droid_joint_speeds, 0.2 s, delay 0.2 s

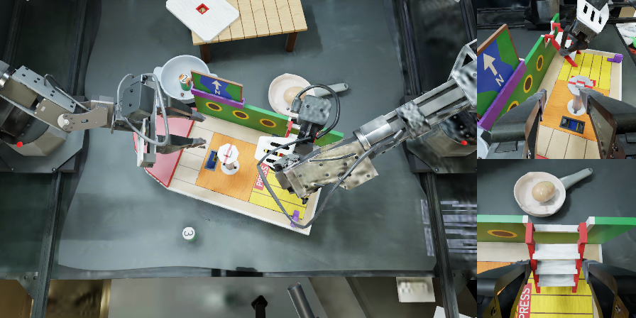R joints 24 20 1 -24 91 136, -75 -103 127, 51 -15 -85, -29 -96 -1, 57. L joints -22 -18 57 -56 -28 44, -60 87 193, 3 -94 -34, -100 -4 1, 35. Camera -313 20 825, 30 -1 -95, 0 -100 1

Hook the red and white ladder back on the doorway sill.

[0.02, -0.01, 0.04, -0.02, 0.00, 0.03, 0.34, 0.00, 0.00, 0.00, 0.00, 0.00, 0.00, 0.45]
